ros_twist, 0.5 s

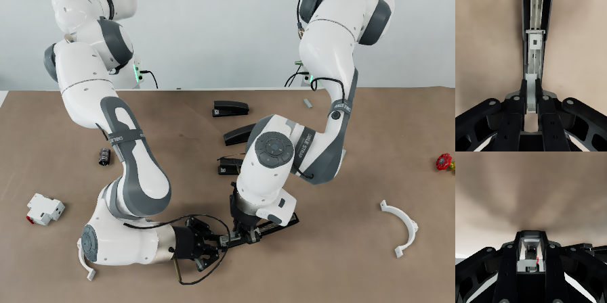R 705 -29 15, -21 73 -65, -96 -28 0, 29. L 690 15 55, 3 -14 -99, 95 30 -1, 12. Camera 1038 -34 891, -58 3 -81, 3 100 2

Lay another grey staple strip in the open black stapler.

right_twist: {linear: {x: 0.000, y: 0.000, z: 0.000}, angular: {x: 0.00, y: 0.00, z: 0.00}}
right_gripper: {position: 0.000}
left_twist: {linear: {x: 0.000, y: 0.000, z: 0.000}, angular: {x: 0.00, y: -0.01, z: 0.01}}
left_gripper: {position: 0.000}
